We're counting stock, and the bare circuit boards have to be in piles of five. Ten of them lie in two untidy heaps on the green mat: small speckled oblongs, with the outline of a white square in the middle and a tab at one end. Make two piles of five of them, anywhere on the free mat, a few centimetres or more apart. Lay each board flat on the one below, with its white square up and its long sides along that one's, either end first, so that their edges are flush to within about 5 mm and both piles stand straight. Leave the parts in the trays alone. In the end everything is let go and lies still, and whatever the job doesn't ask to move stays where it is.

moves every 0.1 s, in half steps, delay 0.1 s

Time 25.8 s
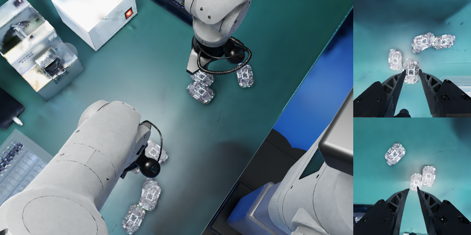C574 R518726349499600500443499418026e564599372 L475726290501600500443501418036e470596244

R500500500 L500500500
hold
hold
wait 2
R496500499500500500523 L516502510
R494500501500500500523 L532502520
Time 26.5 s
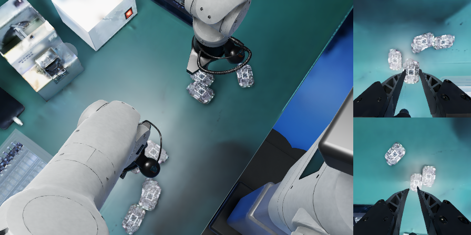C574 R518726349500600500443499418035e564599372 L476726291500600500444500417036e470596246

R488502499500498500512 L549512528
R484502498 L557520530500504500490
R482502500 L544526521
R480504499500498502500 L530526511
R480506499 L513522505
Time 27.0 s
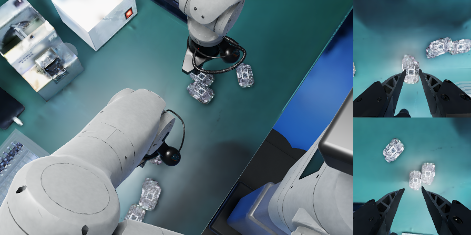C574 R515727349500600500443499418048e562600371 L485730297500600500442500418036e471599252

R484508500 L506516501
R490508500501498502500 L502510500
R495506497 L500508500
R499502496 L500506502500500500514
R499500496 L498502501500500500513
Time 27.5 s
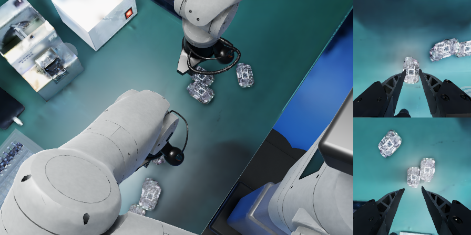C574 R512728350498600500444499417048e560602371 L487733297501600500443500418037e471602255

R499500496 L500500500502500500508
L500500500
hold
hold
L499488498500502500500
